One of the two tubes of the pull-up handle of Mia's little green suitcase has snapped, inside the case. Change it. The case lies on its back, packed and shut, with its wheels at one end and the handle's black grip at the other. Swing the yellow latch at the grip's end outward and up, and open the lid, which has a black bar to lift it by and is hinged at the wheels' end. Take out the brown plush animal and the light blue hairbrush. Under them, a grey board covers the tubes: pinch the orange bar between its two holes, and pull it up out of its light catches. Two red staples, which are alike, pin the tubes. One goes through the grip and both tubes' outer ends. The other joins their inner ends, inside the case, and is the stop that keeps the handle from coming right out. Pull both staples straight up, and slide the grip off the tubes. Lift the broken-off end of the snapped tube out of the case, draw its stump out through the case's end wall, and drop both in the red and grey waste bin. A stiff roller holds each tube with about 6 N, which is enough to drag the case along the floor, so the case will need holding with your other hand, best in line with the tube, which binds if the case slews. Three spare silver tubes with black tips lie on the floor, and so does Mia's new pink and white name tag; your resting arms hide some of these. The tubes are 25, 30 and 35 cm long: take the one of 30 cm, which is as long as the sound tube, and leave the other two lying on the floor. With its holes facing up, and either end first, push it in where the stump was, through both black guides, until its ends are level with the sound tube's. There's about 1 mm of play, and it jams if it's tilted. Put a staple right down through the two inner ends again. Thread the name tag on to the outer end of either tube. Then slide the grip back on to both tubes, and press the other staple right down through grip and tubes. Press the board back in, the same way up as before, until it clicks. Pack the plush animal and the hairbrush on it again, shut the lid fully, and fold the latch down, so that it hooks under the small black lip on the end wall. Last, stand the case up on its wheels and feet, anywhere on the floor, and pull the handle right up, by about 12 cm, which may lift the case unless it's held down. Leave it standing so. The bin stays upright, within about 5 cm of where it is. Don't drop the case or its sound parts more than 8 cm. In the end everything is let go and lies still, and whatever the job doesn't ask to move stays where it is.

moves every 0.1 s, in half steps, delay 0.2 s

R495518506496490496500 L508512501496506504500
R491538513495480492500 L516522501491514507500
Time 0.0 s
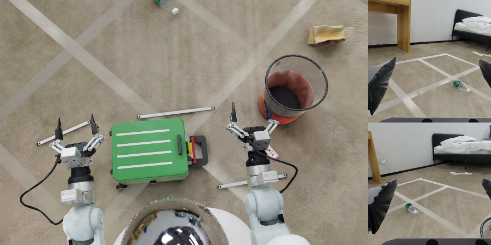C572 R547727348490488599599505511092e566741183 L422725336486492599599492514093e447742173

R492566523489468485500e627490545 L526544500483526515500e383474482
R487586529488460481500e643486563 L534558499478532520500e355464485
R487594533486454475500 L538568499476538524500
R489596533486454477500 L544572500474542524500
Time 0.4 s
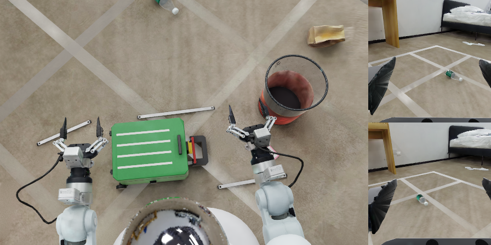C572 R544736351472494596596500528092e580740189 L427730336499500600600499501093e434740171

R493594534486456477500 L538572501474540526500
R491596531486456479500 L540570501474540526500
R488596527486456479500 L540568501474540524500
R488596523486456479500 L540568501474542524500
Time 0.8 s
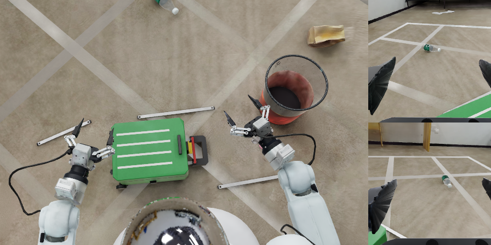C572 R540754356442509581580491559092e601738206 L436745336527520594594514470093e410734175

R485594515486456479500 L542570502474542524500
R485592509486456479500 L540572501474542524500
R476606498486458479493 L542572502474542526500
R469620489486458481493 L540572503474540526500
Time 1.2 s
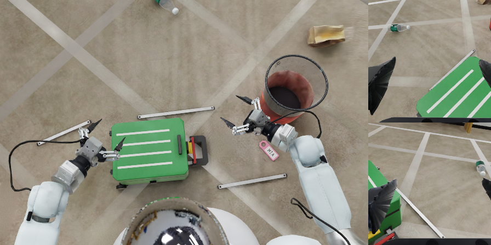C572 R535773358421526556555488583092e610736228 L446759336548543576578520440093e391729190

R460628470485460483488 L540570501474540524500
R459626462487462483491 L538570501474542524500
R454622450487460483490 L538570503474542526500
R450616447485462483494 L538570505474540526500
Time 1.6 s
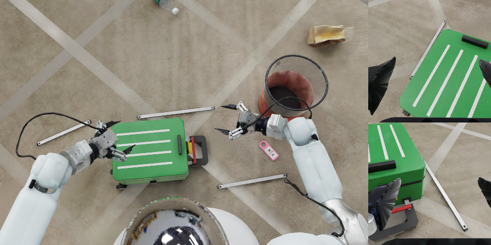C572 R528796354413542527525490596083e607738247 L455773335558565550552518417093e379726213

R456604452487466483500 L540568505474540522500
R460592454489468485500 L538566505474538522500
R475562470493480491500 L524546506482526517500
R485536485496490496500 L514526505491514509500
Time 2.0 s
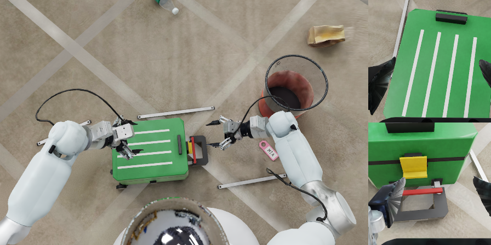C572 R518819342416554500498497600076e599742260 L463787334555581519522507403093e379727239

R499518494 L506520503493510505500
R498506498 L510518501493510505500e507488539
Re507492511 L506510503496506504500e500488526
Re507492511 L500504502
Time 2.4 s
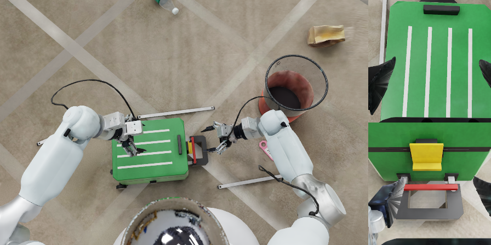C572 R516826339417556493491500600076e594743265 L467793334551586506511501401093e383727251

hold
hold
hold
hold
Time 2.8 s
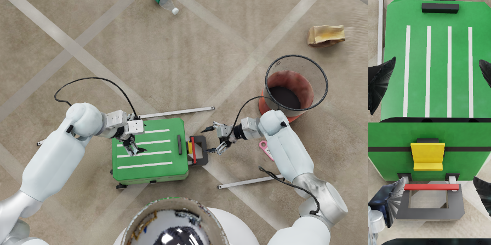C572 R515826339418556492491500600076e596741267 L467793335550586504509500400093e383726254

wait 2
Re517480518
Re533462533
R506504497e536450543
R505506494e530450545
R505506494e524448548
R505506494e518448550
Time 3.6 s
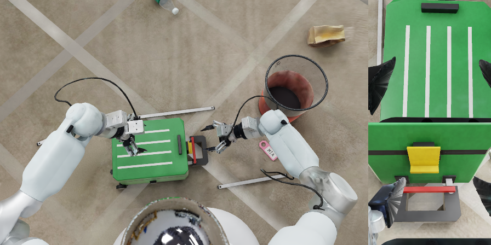C572 R515825340417555494492499600076e601734272 L467794335550586504509500400093e383726254

R505506492e514446551
R505506492e505446553
R505506492e499448554
R503506492e491448555
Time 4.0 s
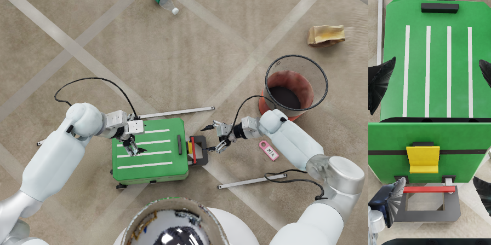C572 R515825340417555494492499600076e605724282 L467794335550586504509500400093e383726254

R505506492e485450555
R505506492e477452554
R503504494e473458552
R503506492
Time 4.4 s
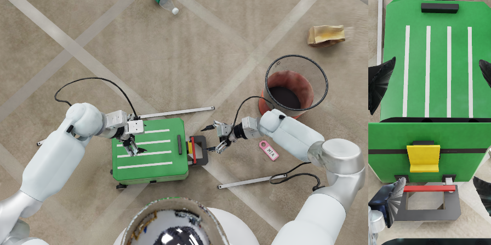C572 R515825340417555494492499600076e604714292 L467794335550586504509500400093e383726254

R503504494
R498502496
hold
hold
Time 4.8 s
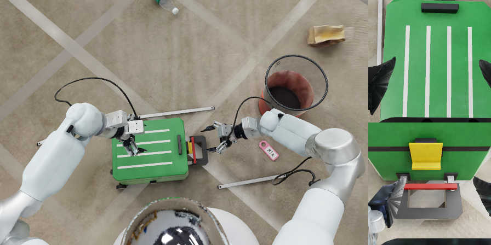C572 R516826339418556493491500600076e601709298 L467794335550586504509500400093e383726254

hold
hold
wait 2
Le485476509
Le472452520
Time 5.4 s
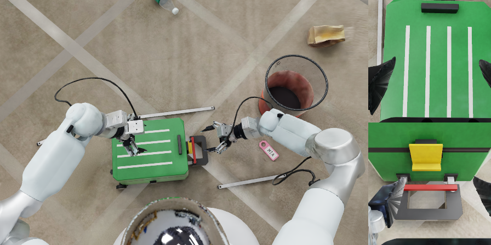C572 R515825339417556493491500600076e601709298 L467794335550586504509500400093e383725254

L494502503e468438525
L494502501e470436525
L494502501e473436528
L492502501e477434528
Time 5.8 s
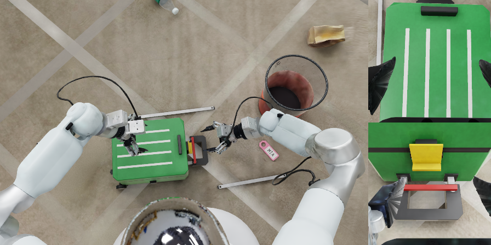C572 R515826339418556493491500600076e601709298 L468793334551586504509499400093e379717258

L492504499e481434528
L492504499e485434529
L494502499e491434531
L494502501e495432532
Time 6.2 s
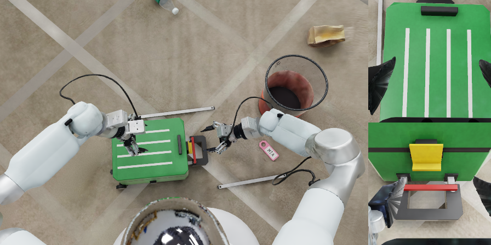C572 R515826339418556493491500600076e601709298 L468793334551586504509499400093e375704264

L492502501e499432532
L494502499e503434532
L496502502e507436533
L496502500e513436535
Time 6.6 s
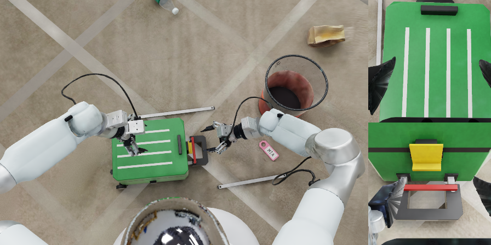C572 R515826339418556493491500600076e601709298 L468793334551586504509499400093e374690271

L494502499e517436536
L494502499e521436534
L496502500e525440534
L496502500e529442535
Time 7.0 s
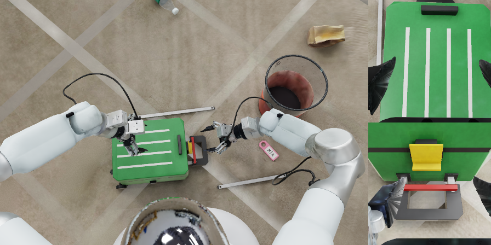C572 R515826339418556493491500600076e601709298 L468793335551586504509499400093e377678278

L496502500e531444533
L494502499e524460522
L494502499
hold
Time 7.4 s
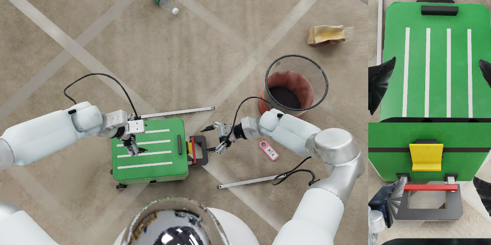C572 R515826339418556493491500600076e601709298 L468793335551586504509499400093e382667284

hold
hold
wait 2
R481514490500500500489
R462528481500500500489
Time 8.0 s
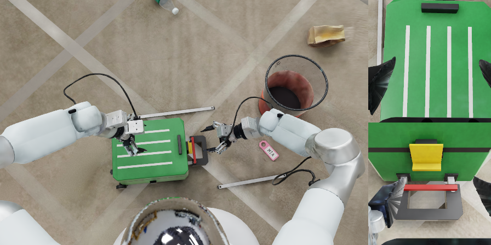C572 R515826339418556493491500600076e600710298 L467793335550586504509500400093e383665285

R450536470498498500488
R454536472498498500494
R465530485e483534490
R473526492e487532489
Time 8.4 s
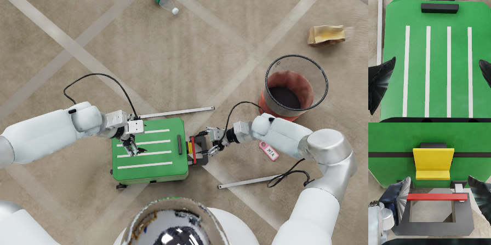C572 R508830336418556492490500600064e597713298 L467793335550586504509500400093e383665285

R486512499500502500476
R496504502500502500476
R504500502500502500482
R504500500500500500494
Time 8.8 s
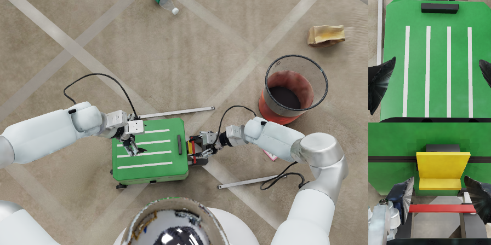C572 R503834334418556492490500600052e594717297 L467793335550586504509500400093e383665285

R504500500500500500494
R504500500500500500494
R508500501501500486504
R514500501503500470500
R516496501504500456500
R518494502504500450500
